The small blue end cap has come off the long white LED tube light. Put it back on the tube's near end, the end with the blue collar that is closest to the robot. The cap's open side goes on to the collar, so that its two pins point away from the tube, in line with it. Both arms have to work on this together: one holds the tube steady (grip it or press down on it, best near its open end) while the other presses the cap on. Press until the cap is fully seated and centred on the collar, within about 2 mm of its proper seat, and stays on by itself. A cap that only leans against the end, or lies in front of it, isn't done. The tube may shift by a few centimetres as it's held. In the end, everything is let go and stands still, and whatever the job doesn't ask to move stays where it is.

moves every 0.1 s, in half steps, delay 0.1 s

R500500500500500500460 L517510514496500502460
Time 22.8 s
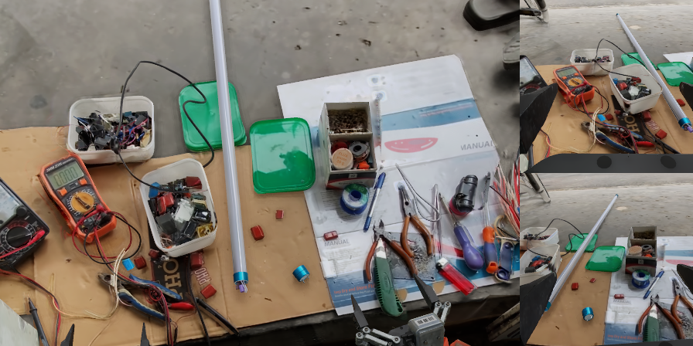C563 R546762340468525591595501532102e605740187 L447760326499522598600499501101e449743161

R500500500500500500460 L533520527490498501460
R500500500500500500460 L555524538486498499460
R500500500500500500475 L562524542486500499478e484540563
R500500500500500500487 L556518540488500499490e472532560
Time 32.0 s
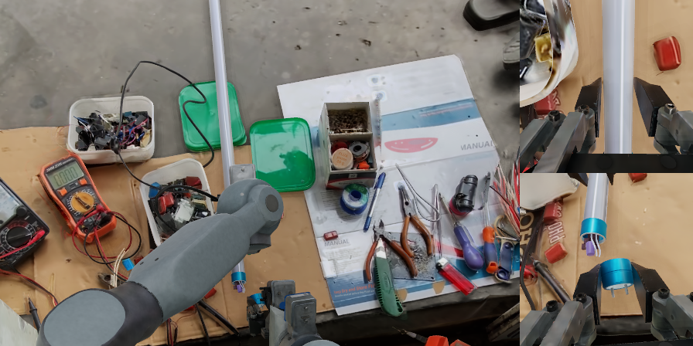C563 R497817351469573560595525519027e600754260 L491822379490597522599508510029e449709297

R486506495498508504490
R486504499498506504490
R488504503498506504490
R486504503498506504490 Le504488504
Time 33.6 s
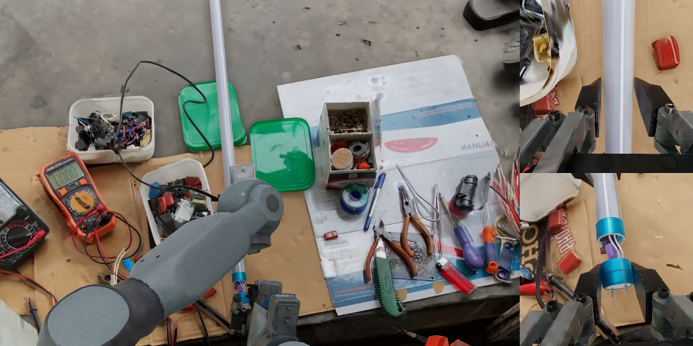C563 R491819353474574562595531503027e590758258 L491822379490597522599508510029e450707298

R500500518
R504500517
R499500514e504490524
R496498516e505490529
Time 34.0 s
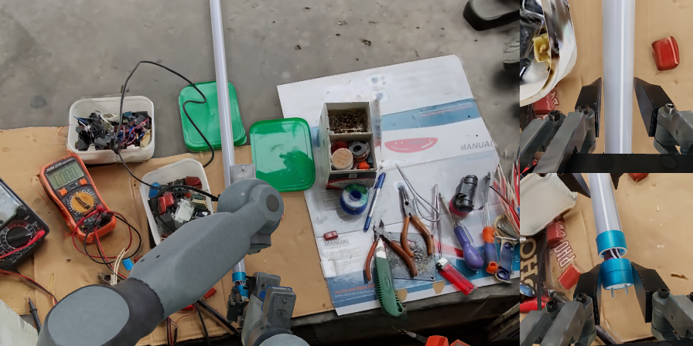C563 R491819356476574563595531499027e586758259 L491822379490597522599508510029e450707298

R500496518
R500496518
R498496518
R499496514
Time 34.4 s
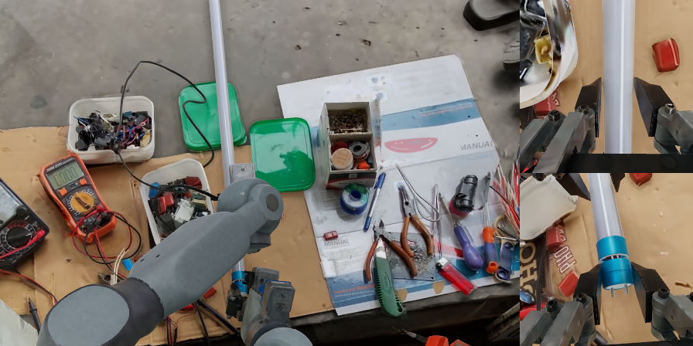C563 R491819358476575562595531499027e587757263 L491822380490597522599508510029e450707298

R501496510 L504502496
R503496508e505494511 L507502495
R503496508e505494511 L507502495
R503496508 L507502495
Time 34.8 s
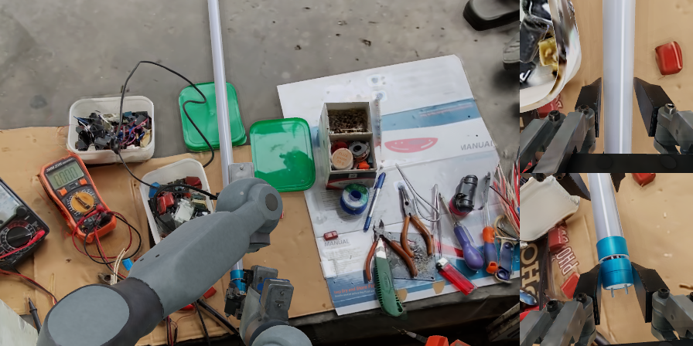C563 R490819358476575562595531499027e586757264 L490822380490597522599508510029e450707298

R503496508 L507502495
R505496509 L507502495
R505496509 L507502495
R505494511 L509502493
R507492511502498498490 L509502491
R507492513502496498490 L511502489
R507490515502494500490 L511504487
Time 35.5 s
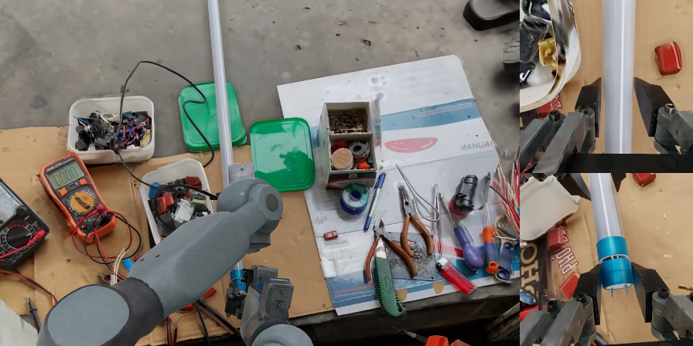C563 R490819358475575561595531500027e587756265 L490822380490597523599508511029e450707298

R507490515 L511504489
R507490515 L511504489
R507490515 L511504489
R507490515 L511504489
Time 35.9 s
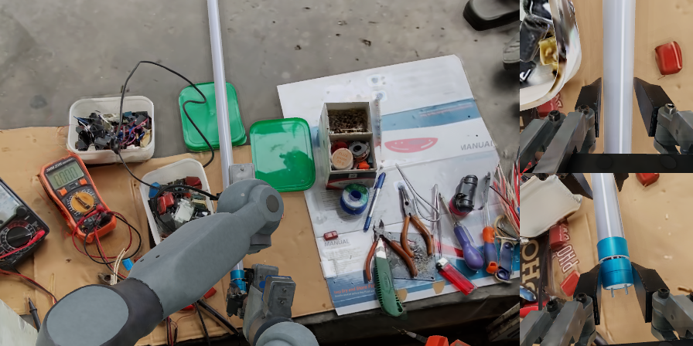C563 R490819358473575560595531503027e588756265 L490822380489597523599508511029e449707298

R507490515 L511504489
R507492515 L511504489
R507492515 L511504489
R507490513 L511504489
R506496505506504501490 L509502493
R505502494506506501490 L507502495
R504502484 L505502494
R504502478 L502502496
R503500474
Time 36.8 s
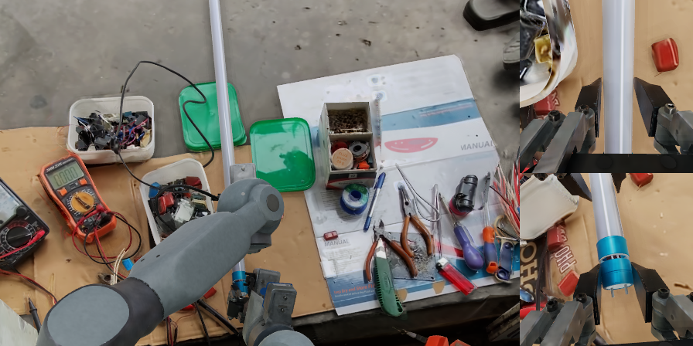C563 R491819357475573563595532501027e589756264 L491822380490597522599508510029e450707298

R503500472
R502500480
R505504486503492490490e513492513
R511508491504486482490e514488523
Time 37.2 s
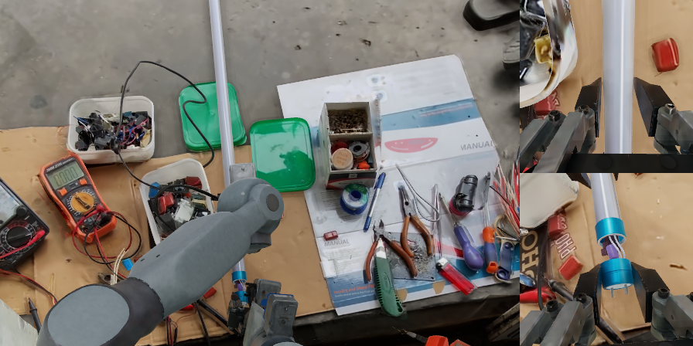C563 R491820353475574563595531502027e590757262 L491822380490597522599508510029e450707298

R511506493504486480490
R507506495504486482490
R505510494504486482490
R508514499506486482490
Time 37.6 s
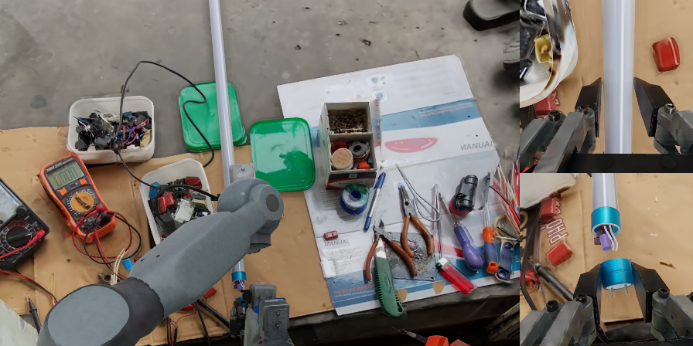C563 R493821351479575563598518512027e592755265 L491822380490597522599508510029e450707298

R506512499503490486490
R504506498501496494490
hold
hold
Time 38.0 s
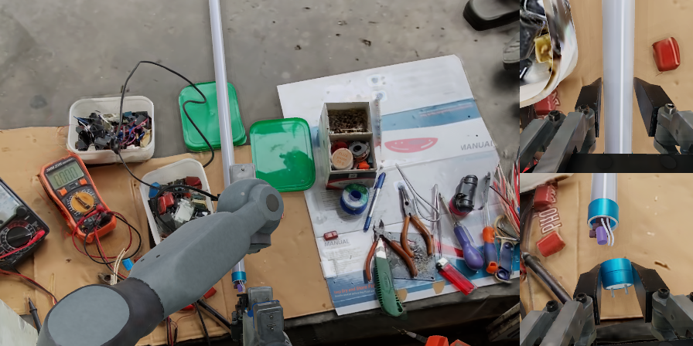C563 R494823351481575563598511517027e592754267 L491822380490597522599508510029e450707298

hold
R500500500500500500514
R500500500500500500512
R500500500500500500510
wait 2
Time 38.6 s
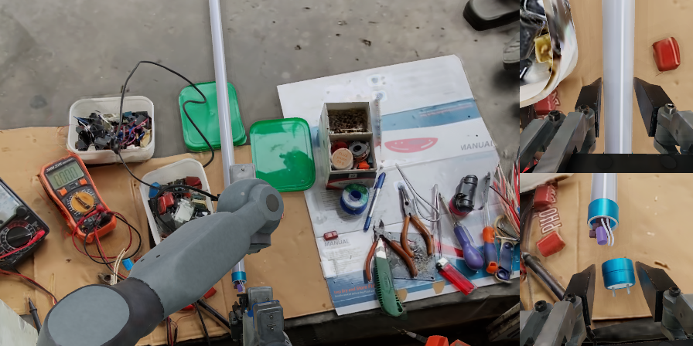C563 R494823351481575563598511517037e592754267 L491822380490597522599508510029e450707298

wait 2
R500500496500490498500
R503500492500478496500
R504498496500484496500
hold
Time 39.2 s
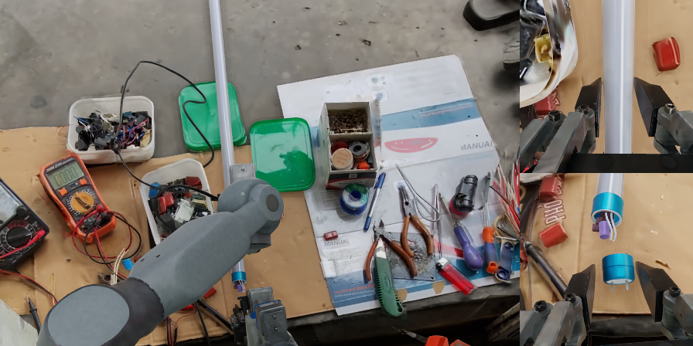C563 R494824350477576561596509525037e595753268 L491822380490597522599508510029e450707298

R494496499
hold
hold
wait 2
R500500498500500500463
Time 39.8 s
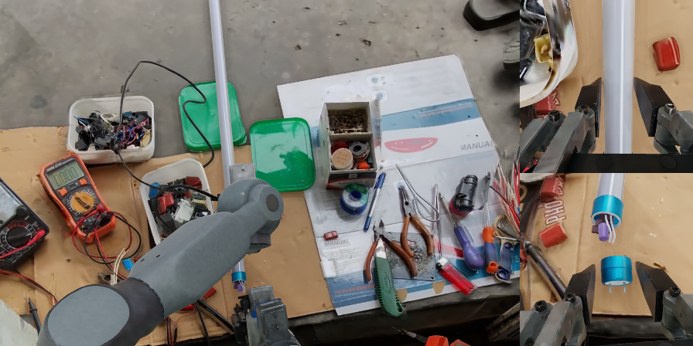C563 R494823350476576561596509526037e596752269 L491822380490597522599508510029e450707298

R500500498500500500463
R500500500500500500474
R502502500500502500475
R502502500500502500475
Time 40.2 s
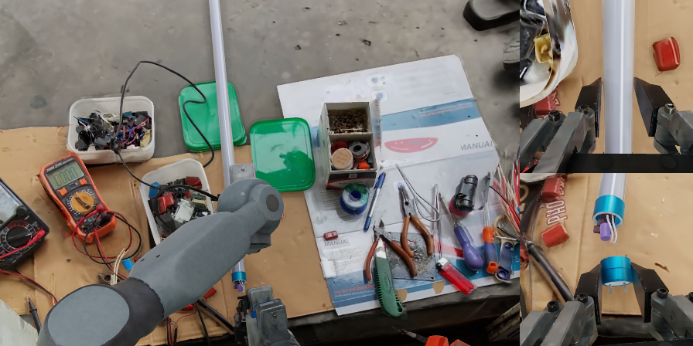C563 R494823350476576561596509527026e596752269 L491822380490597522599508510029e450707298

R500502500500500500475
R498490500497510510490
R496478502494520521490
R485474505493524527490
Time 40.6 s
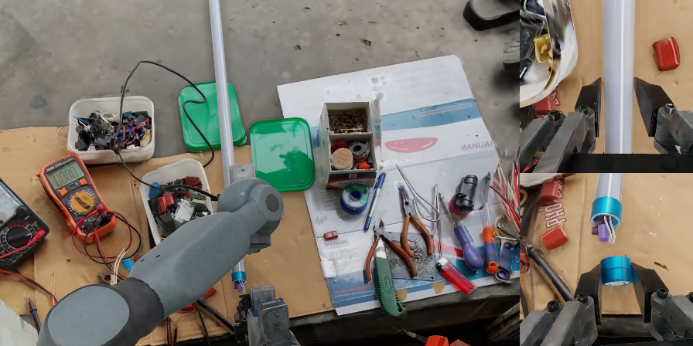C563 R494822350476576561597514522026e595753268 L491822380490597522599508510029e450707298

R481476508493524525490
R487488505496514516490
R498496502500504504490
hold
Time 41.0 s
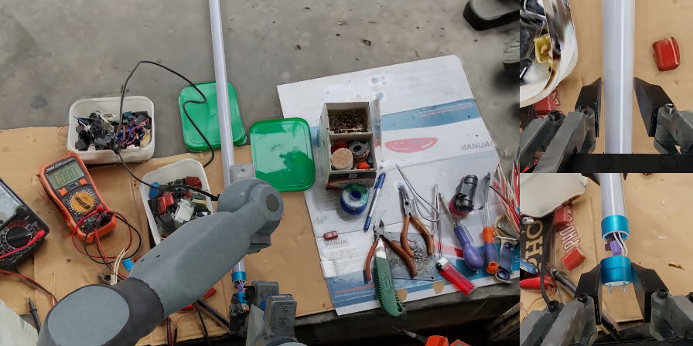C563 R491818351473574561596528509026e593755264 L491822380490597522599508510029e450707298

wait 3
R501500510
R500502518
R498500524
R496498520
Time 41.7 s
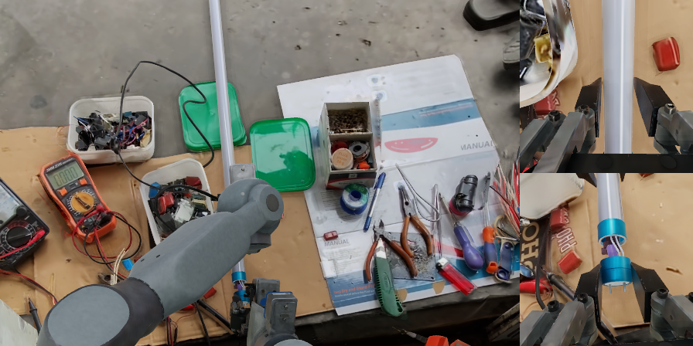C563 R492819353473574561596527509026e593755265 L491822380490597522599508510029e450707298

R496498518
R496498518
R496498518
R498496520
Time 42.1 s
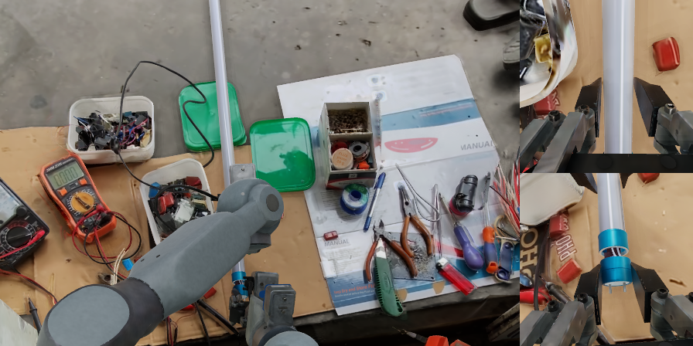C563 R491819355473574561596527509026e592754266 L491822380490597522599508510029e450707298

R498494516
R498494518
R498494520
R498494516
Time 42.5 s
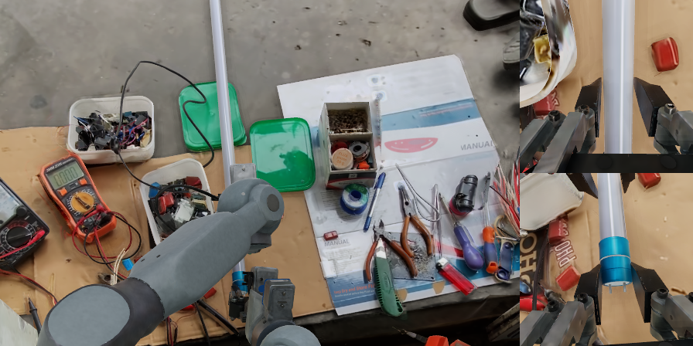C563 R491819358473575561596527509026e591754268 L491822380490597522599508510029e450707298

R501496514
R503496512 L504502496
R503496512 L505502494
R503496510 L505502494
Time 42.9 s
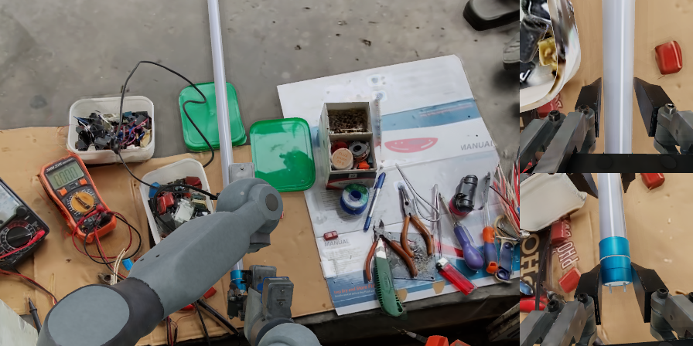C563 R490819358473575561596528509026e591754268 L490822380490597522599508510029e450707298

R503496510 L505502494
R503496510 L505502494
R503496510 L505502494
R503496510 L505502494
R503496506502502500523 L505502494500500500514
R504496502502502500523 L505502494500500500514
R514468483502502500520 L509472487498500500512
R520442460500500502506 L503440486
R517426447 L509418493
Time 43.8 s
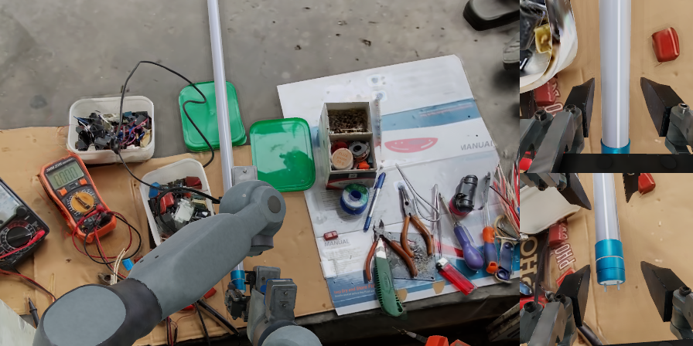C563 R492817358474574562596527508047e592754267 L491821378490597521599509510041e449707298

R516424443 L511418491
R506454464 L511452495
R497482488 L506480503
L498498502
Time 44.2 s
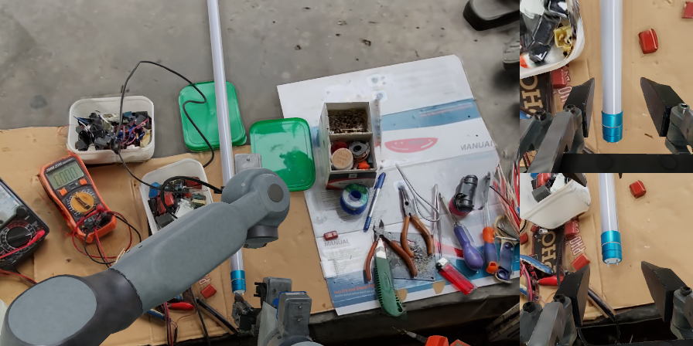C563 R496805348473574562596528509047e599753263 L493807376490597521599508510041e442700299

L496498502
L496498504
L496498504
L496498502
L496498502
hold
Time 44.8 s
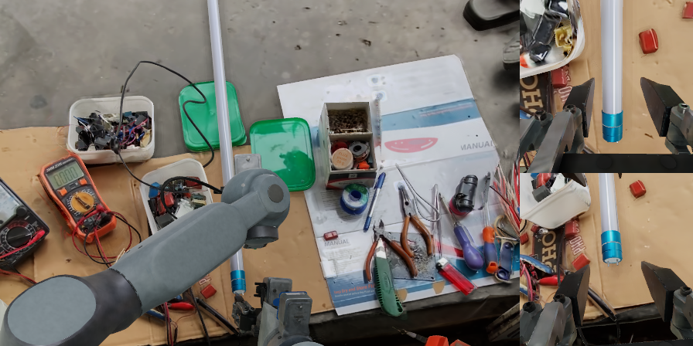C563 R496805348473574562596528509047e599753263 L493807376490597522599508510041e442700299

hold
hold
hold
hold
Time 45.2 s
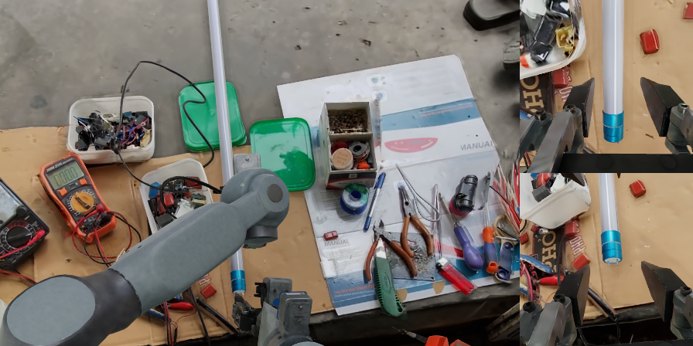C563 R496805348473574562596528509047e599753263 L492807376490597522599508510041e442700299

hold
hold
hold
hold
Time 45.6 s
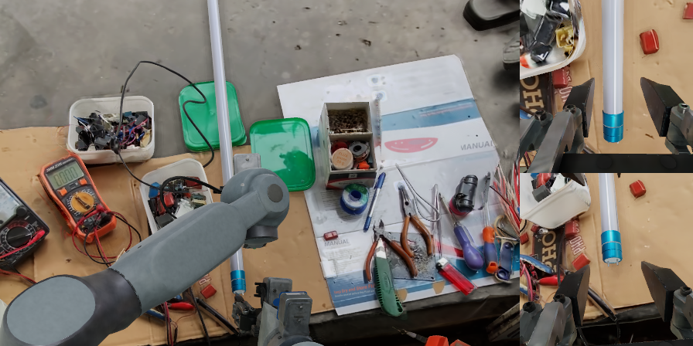C563 R496805348473574562596528509047e599753263 L492807376490597522599508510041e442700299

hold
hold
hold
hold
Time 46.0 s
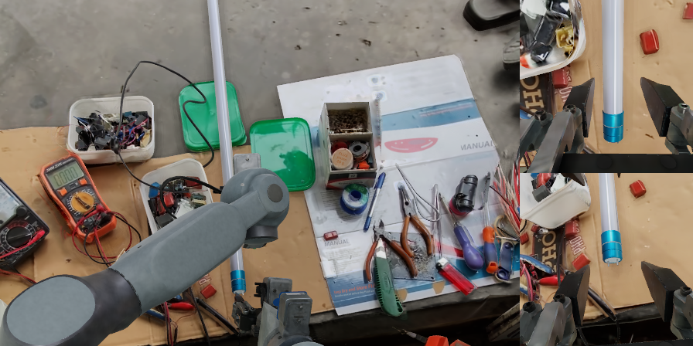C563 R496805348473574562596528509047e599753263 L492807376490597522599508510041e442700299

done
